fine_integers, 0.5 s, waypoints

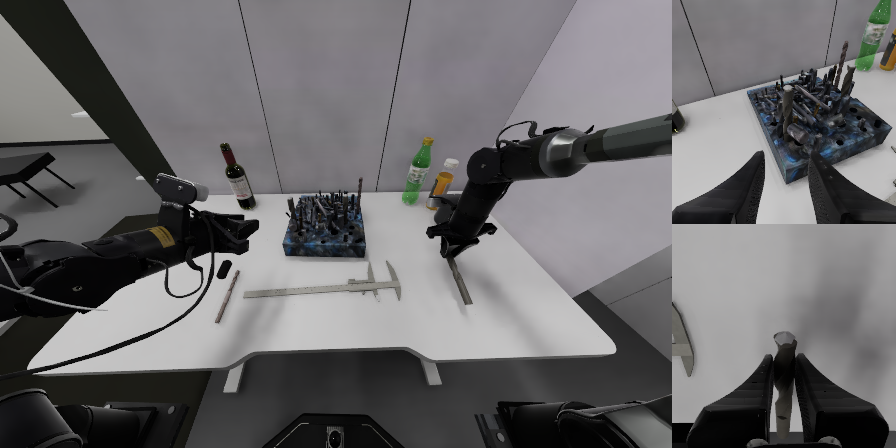R 307 -287 92, -5 -1 -100, 6 -100 1, 16. L 293 169 202, 82 -38 -43, -43 -90 0, 32. Camera 17 -11 456, 73 0 -68, 0 -100 0
30660,-28704,9218,31280,985,-723,1563,29273,16918,20161,24198,-5467,15250,3170

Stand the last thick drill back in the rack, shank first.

36041,-20573,18007,31324,2787,8098,0,29284,16930,20172,24196,-5471,15256,3182
